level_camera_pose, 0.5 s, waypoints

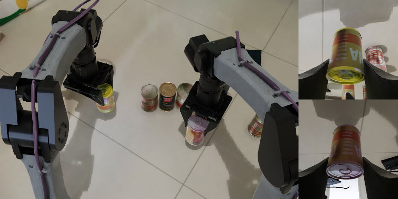R 130 699 362, 2 100 -5, 86 -4 -52, 53. L -129 687 455, -1 100 -3, 34 3 94, 53. Camera 806, 0 84 54, 100 0 0
R532675340502600495586496448053 L468672364499600497534503594053

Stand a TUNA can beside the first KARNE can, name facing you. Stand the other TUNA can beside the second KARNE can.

R539674350500600498567498426013 L481677372500600497528502596012
